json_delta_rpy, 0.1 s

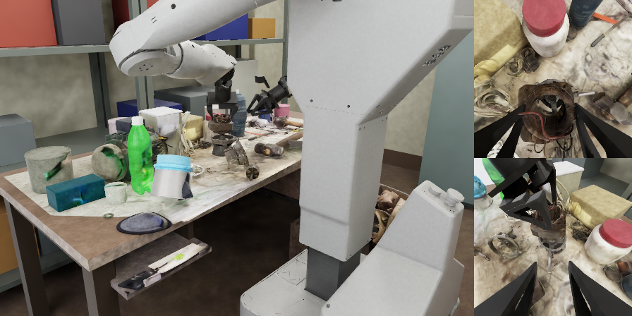R 468 -147 156, 41 76 -50, 88 -48 0, 44. L 520 -37 147, 37 -29 -88, -64 -77 -1, 67. Camera -489 942 463, 65 -69 -32, -73 -69 0

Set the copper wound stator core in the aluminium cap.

{"right": {"position": {"x": -0.1, "y": -0.7, "z": -0.1}, "grip": 0.50}, "left": {"position": {"x": 1.2, "y": -0.2, "z": 0.5}, "rotation": {"roll": -0.1, "pitch": -0.2, "yaw": 0.2}, "grip": 0.28}}
